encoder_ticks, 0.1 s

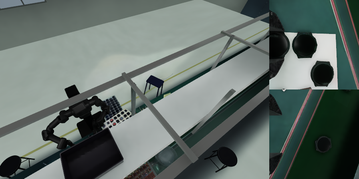R joints 0 -61 9 -125 -85 68 -29, 375 -278 90, 38 17 -91, 42 -91 1, 74. L joints 2 20 -37 -123 87 67 82, 252 31 21, 33 -10 -94, -32 -95 -1, 56. Camera 1167 133 2054, -53 34 -78, 54 84 0
2050,1353,2148,628,1079,2822,1721,74,2074,2280,1633,652,3035,2812,2982,56

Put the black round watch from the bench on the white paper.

2050,1353,2148,628,1079,2822,1721,74,2068,2280,1627,661,3026,2808,2969,49
